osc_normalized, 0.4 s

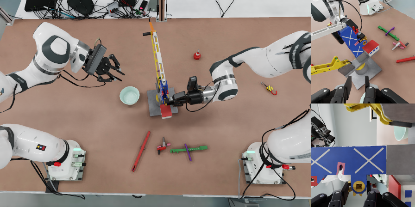R 236 -20 195, -20 98 1, -1 0 -100, 35. L 313 196 316, -15 -71 -69, -86 43 -26, 28. Camera -124 9 1060, 38 3 -93, 2 -100 -3

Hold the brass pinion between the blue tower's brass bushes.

[0.000, 0.000, 0.002, 0.000, 0.000, 0.000, 1.00, 0.000, 0.000, 0.000, 0.000, 0.000, 0.000, 0.37]
